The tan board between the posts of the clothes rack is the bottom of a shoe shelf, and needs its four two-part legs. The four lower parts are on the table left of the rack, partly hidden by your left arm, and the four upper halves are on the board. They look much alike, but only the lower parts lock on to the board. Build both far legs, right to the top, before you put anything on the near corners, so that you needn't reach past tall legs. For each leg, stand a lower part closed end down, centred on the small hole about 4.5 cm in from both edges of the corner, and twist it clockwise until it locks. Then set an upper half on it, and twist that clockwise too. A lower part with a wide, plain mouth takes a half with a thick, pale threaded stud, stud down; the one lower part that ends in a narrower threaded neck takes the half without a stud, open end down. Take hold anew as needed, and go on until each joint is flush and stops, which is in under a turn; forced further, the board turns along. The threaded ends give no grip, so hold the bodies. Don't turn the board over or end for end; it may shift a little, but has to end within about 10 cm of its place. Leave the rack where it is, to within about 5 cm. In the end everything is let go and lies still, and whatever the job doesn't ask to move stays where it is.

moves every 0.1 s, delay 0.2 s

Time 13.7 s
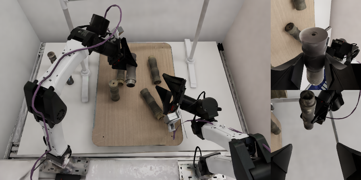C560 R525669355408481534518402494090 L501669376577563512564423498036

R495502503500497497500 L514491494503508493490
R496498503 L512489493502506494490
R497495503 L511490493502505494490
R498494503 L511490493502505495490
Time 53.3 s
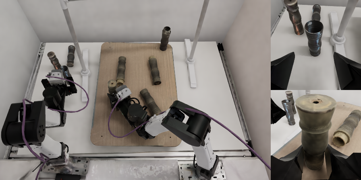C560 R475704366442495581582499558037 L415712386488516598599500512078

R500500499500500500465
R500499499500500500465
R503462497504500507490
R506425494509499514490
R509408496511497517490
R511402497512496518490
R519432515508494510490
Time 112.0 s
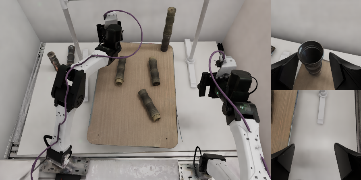C560 R579678361492551585600500509080 L469689446475519595597501526058

L499502499499500501488
L500502499499501500488
L502502499499502500488
L503502500499502500488
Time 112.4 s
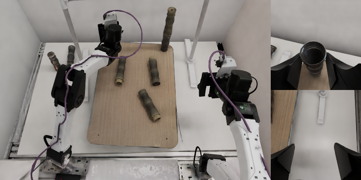C560 R579678361492551585600500509080 L468688446473519594596501527045

L503502499499502500494
L503502499499502500494
L508502501500514500494
L514502503500526499504
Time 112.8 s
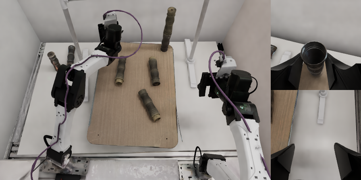C560 R579678361492551585600500509080 L467688446472519594596501528042

L516503502500534500500
L518503501498537501500
L512503501499533502500
L505503500499529502500
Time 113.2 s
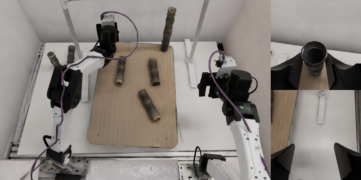C560 R579678361492551585600500509080 L468688446484518597599499517042

L505503500499521502500
L505503499499514502500
L504503499499508503500
L504503498499506503500
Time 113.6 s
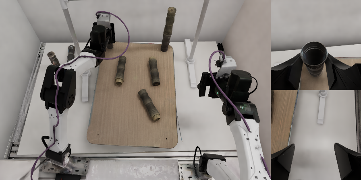C560 R579678361492551585600500509080 L468689446509519598600498491042

L503503498499506503500
L503503498499505503500
L503503498499505502500
L503503498499504502500
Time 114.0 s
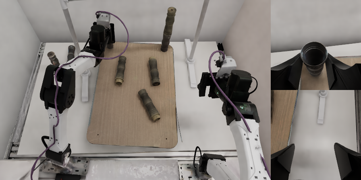C560 R579678361492551585600500509080 L469689447512519597599498488042

L502503498499503502500
L502503498
L502503498
L501502498
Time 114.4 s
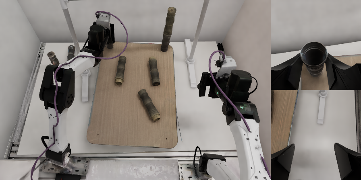C560 R579678361492551585600500509080 L469689447515519597599499485042

L501503499
L500503499
L499503499
L499503499
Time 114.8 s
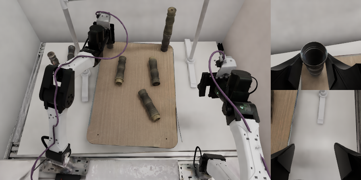C560 R579678361492551585600500509080 L469689446516519597599500484042

L499503499
L499503499
L498502500
L498502500499499500539
L499502500499499500539
L498500501500498499531
L496491505504495497500
L495487506505494496500
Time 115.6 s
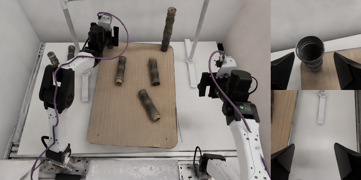C560 R579678361492551585600500509080 L470692445519524595598502480079

L496486506505495496500
L496487506505495496500
L493457483510496495500
L488427459514497494500
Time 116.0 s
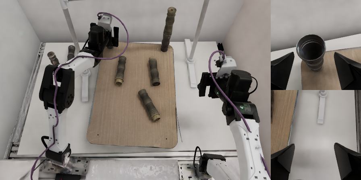C560 R579678361492551585600500509080 L469692445517524596598502482080

L492436441507497495486
L500446437502497496486
L515476440491497498490
L523520439476497501500
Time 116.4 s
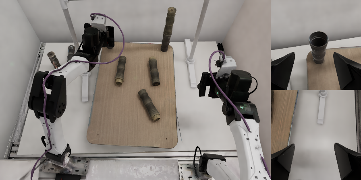C560 R579678361492551585600500509080 L465677434514515598599500486072

L526552438464496505500
L525564434459496507500
L521559431459495508500
L518546430462495508500
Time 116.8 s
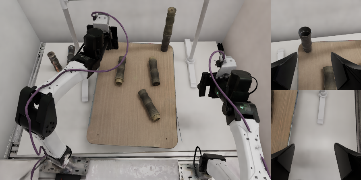C560 R579678361492551585600500509080 L473668419514520597599495486067

L512530436468495508500
L506523441472496508500
L499519454478496507500
L494518464482497507500
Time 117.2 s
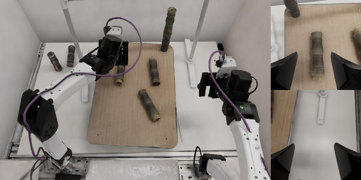C560 R579678361492551585600500509080 L483682399512554583599496489067

L492514476487498506500
L493509484492498505500
L495505490495499504500
L497502493496499503500
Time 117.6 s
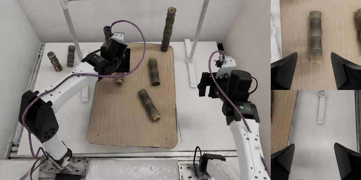C560 R579678361492551585600500509080 L484685390508566575600498491067

L497502494497500503500
L498501494497500503500
L498502496498500503500
L499502497498500502500
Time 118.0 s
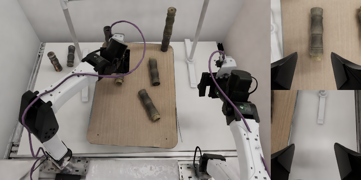C560 R579678361492551585600500509080 L483686389507568573600498492067

L499502499
L499503500
L500503501
L500503501
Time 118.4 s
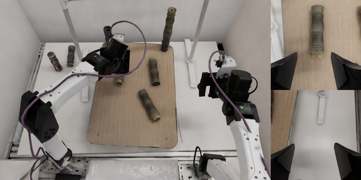C560 R579678361492551585600500509080 L483686387506569572600500492067

L500502501
L500502501
L500502501
L500502501
L500502501
L500502501
L503518500488501501500
L506534500476502502500
L508546502468503502500
L503554500463502503500
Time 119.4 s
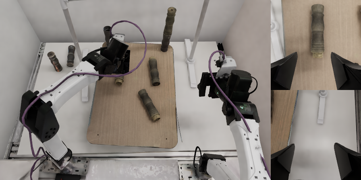C560 R579678361492551585600500509080 L484686388506571570600500492067

L497554497462501503500
L498548496463501503500
L498540494469501502500
L496536491473501502500
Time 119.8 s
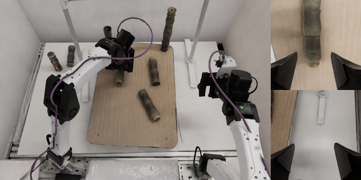C560 R579678361492551585600500509080 L487700394503588547600501491067

L494529487477501502500
L494522489481501501500
L494516491486501501500
L493512491489501501500
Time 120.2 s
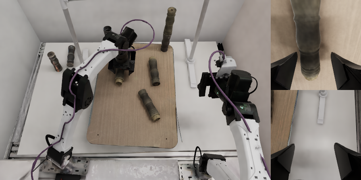C560 R579678361492551585600500509080 L488710396502595530600501492067

L493508490491501501500
L494504491493501500500
L495504492494501500500
L495504493494501500500
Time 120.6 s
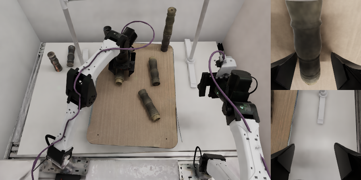C560 R579678361492551585600500509080 L487713396500597523600501492067

L495504493495501500500
L495504493495501499500
L495505494495501500500
L496505494496501500500
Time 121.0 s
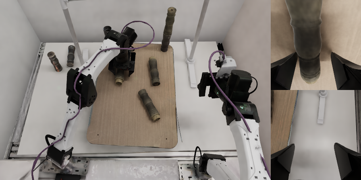C560 R579678361492551585600500509080 L487713396501598522600501492067

L497504495497501501500
L499503496
L500502497
L500502499
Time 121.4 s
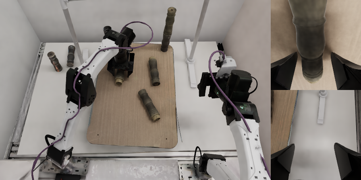C560 R579678361492551585600500509080 L486713395501598519600500492067

hold
hold
hold
L501500500500500500460
L501500500500500500460
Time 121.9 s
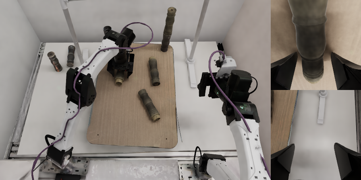C560 R579678361492551585600500509080 L486714395501598518600501491067

L501500500500500500460
L501500501501500500466
L501500501501500500465
L501500501500500500465
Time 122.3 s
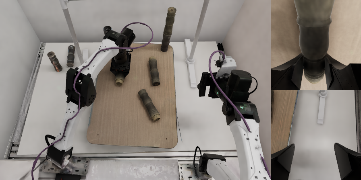C560 R579678361492551585600500509080 L486714394501598517600501491036

L501463502509500495490
L500425504519500491490
L499408509526498490490
L497395515533496490490
L493409524537491496490
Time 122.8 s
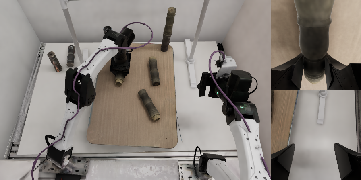C560 R579678361492551585600500509080 L485710394502598520600500491036

L489435528535486503490
L490459530533483507490
L492468533532482508490
L491465533534481508490
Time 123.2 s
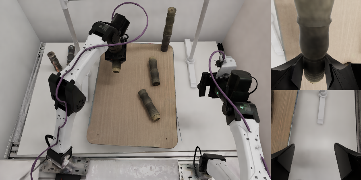C560 R579678361492551585600500509080 L483688398504589545600498495036

L490452536538481506490
L489444536541481506490
L489440535542481505490
L489440534542481505490
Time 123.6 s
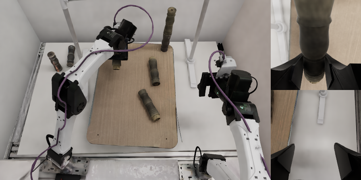C560 R579678361492551585600500509080 L481690404486579560599512508036

L489441533542481505490
L488439530542481505490
L487435527542481506490
L487432523541482505490
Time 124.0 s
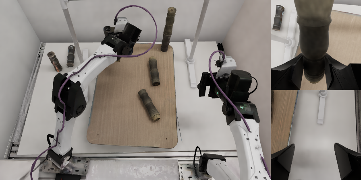C560 R579678361492551585600500509080 L479685413470557577596517524036

L487432520539483504490
L487436516536484503490
L488439513533485503490
L489440511532486502490
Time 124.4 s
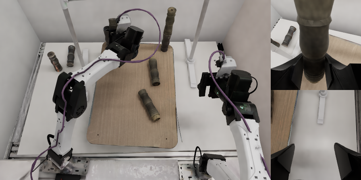C560 R579678361492551585600500509080 L477677422455526586589518541036

L490444510530487501490
L491456511528488502490
L491465512525489503490
L487470522522491502490
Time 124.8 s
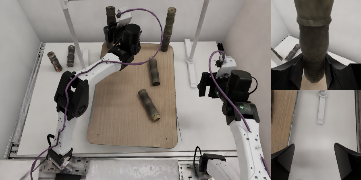C560 R579678361492551585600500509080 L475664427446500584584511554036

L484468531521493501490
L476470537517495498490
L472476541513497498490
L478488532508500499490
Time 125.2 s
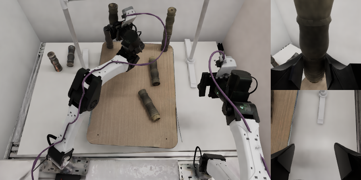C560 R579678361492551585600500509080 L475664435439486578578507562036

L488497524504502501490
L499502513502504502490
L504499508502504501490
L505492505504505500490
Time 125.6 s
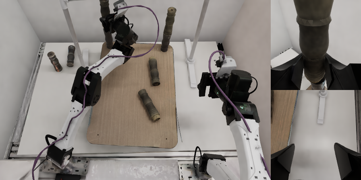C560 R579678361492551585600500509080 L466664444434483573574503567036

L505487504505504499490
L504487503505504499490
L504487503505504499490
L504487503505504499490
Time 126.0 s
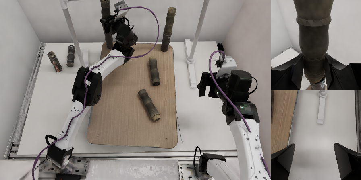C560 R579678361492551585600500509080 L466666445435483574574505567036

L504487503505504499490
L504487502505504499490
L502489501504503499490
L501491500503502499490
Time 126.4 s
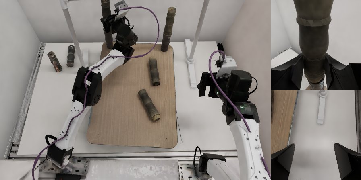C560 R579678361492551585600500509080 L467665446436482575575504566036

L500492499
L499493498
L499494498
L498494498
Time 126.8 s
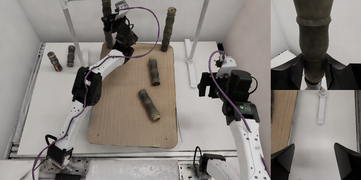C560 R579678361492551585600500509080 L468665447438481576577503564036

L498494498
L498494498
L499494498
L499495498
L499495498
L498495498
L498496498
L498496498
L499496498
L499497499
L499498499
hold
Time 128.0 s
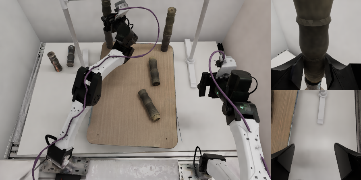C560 R579678361492551585600500509080 L468664446438480576577502564036

hold
L500502500
L500502500
L500502500
L500502500
L500502500
L500502500
L500502500
L499507500
L499512499
L499518499
L499521498
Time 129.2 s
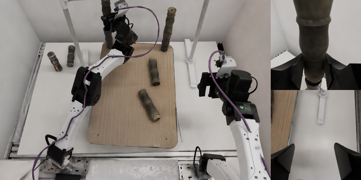C560 R579678361492551585600500509080 L467663446438480576577501564036

L502514501502501500490
L504509503503503500490
L509509506501515501490
L514510508501527502490
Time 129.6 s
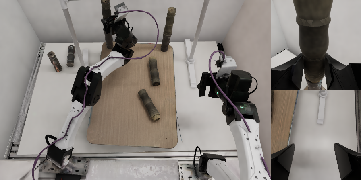C560 R579678361492551585600500509080 L467666446438480576577501564036

L515510507500536502490
L518510507499539501490
L519512508499541500490
L518513507498541500490
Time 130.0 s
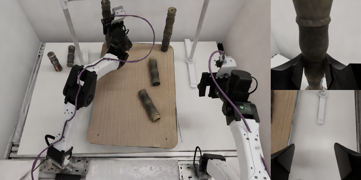C560 R579678361492551585600500509080 L468666445451478584586501551036

L516514505498541500490
L517515503497541501490
L518516501497542501490
L518516498497542501490
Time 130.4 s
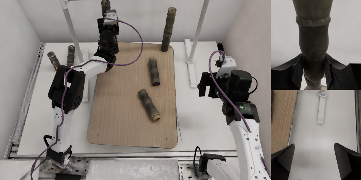C560 R579678361492551585600500509080 L469666445483478596598501518036

L519516496496542500490
L519516493496542500490
L511514496496537500490
L503512499496532499490
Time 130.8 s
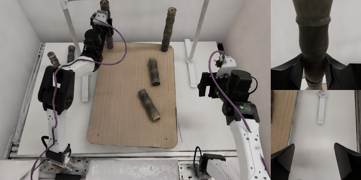C560 R579678361492551585600500509080 L470667446521479596598502479036

L503511499496522499490
L505512501497514499490
L507514502497508500490
L506514503497505500490
